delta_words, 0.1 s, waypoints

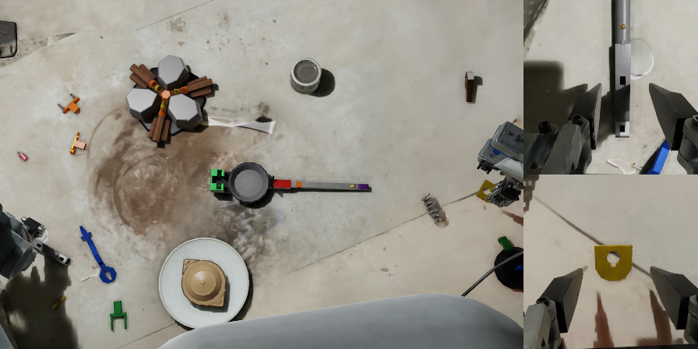R 455 1155 218, 0 100 0, 53 0 85, 59. L -435 1153 106, -15 99 8, 49 0 87, 40. Camera 1204, 0 98 20, 100 0 0

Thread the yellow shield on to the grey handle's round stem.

R left 1 down 19 near 2 cw 1 open 1 L left 2 down 19 away 1 tipaway 0
